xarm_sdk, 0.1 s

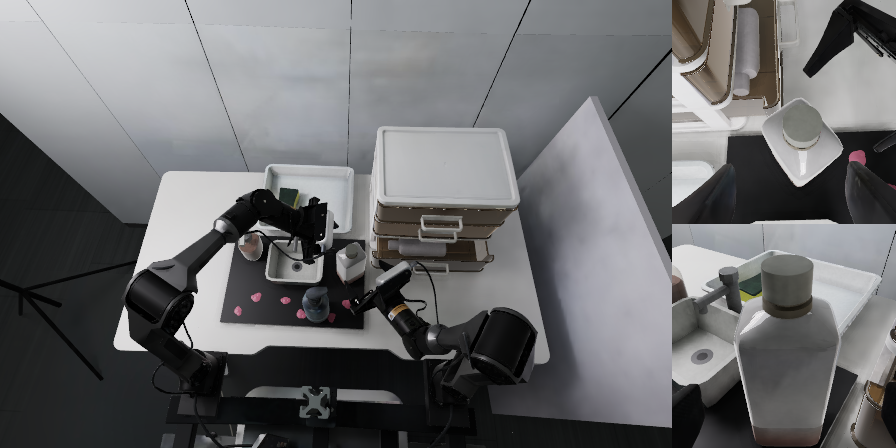R 231 -94 148, 77 53 -35, 56 -83 0, 100. L 290 -14 231, 0 -70 -72, -100 2 -2, 61. Camera -86 -45 1047, 46 3 -89, 4 -100 -1
right.set_servo_cartesian([231.0, -94.0, 147.7, -179.7, -69.5, 33.9])
right.set_gripper_position(850)
left.set_servo_cartesian([289.7, -14.0, 231.3, -178.3, -44.2, -92.3])
left.set_gripper_position(516)

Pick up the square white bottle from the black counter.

right.set_servo_cartesian([231.3, -94.1, 147.9, -179.6, -69.6, 33.7])
left.set_servo_cartesian([285.5, -21.9, 231.4, -179.7, -44.7, -93.0])
left.set_gripper_position(515)
